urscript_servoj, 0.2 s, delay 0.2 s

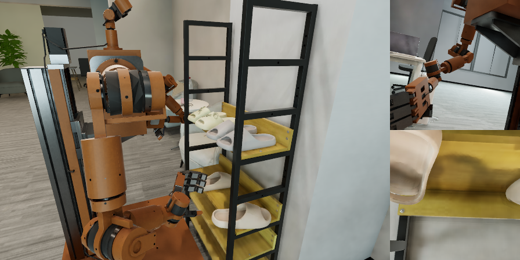R joints 89 -72 -126 -77 -58 -35 -12, 311 -126 541, 76 -51 -41, -65 -52 -56, 106, tips -129 -35 145, -214 -154 117, -192 -186 113, -163 -211 101. L joints -148 -76 41 24 26 139 -117, 209 353 742, 26 -93 -28, -49 -37 79, 94, tips -132 47 138, -187 154 121, -162 183 121, -133 207 109. Camera -31 -916 1230, 35 87 -34, 93 -37 0
servoj([1.5514, -1.2611, -2.1966, -1.3494, -1.0160, -0.6175, -0.2100]) # right
rq_move(18) # right
set_thumb([-0.129, -0.035, 0.145]) # right
set_index([-0.214, -0.154, 0.117]) # right
set_middle([-0.192, -0.186, 0.113]) # right
set_ring([-0.163, -0.211, 0.101]) # right
servoj([-2.5782, -1.3263, 0.7234, 0.4271, 0.4468, 2.4195, -2.0346]) # left
rq_move(56) # left
set_thumb([-0.132, 0.047, 0.138]) # left
set_index([-0.187, 0.154, 0.121]) # left
set_middle([-0.162, 0.183, 0.121]) # left
set_ring([-0.133, 0.207, 0.109]) # left

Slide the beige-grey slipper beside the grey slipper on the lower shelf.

servoj([1.4924, -1.1601, -2.0981, -1.3700, -0.9332, -0.6586, -0.2402]) # right
rq_move(19) # right
set_middle([-0.193, -0.187, 0.112]) # right
servoj([-2.5804, -1.3405, 0.7206, 0.4112, 0.4458, 2.4294, -2.0422]) # left
rq_move(57) # left
set_index([-0.187, 0.153, 0.121]) # left
set_middle([-0.163, 0.184, 0.120]) # left
set_ring([-0.134, 0.207, 0.109]) # left
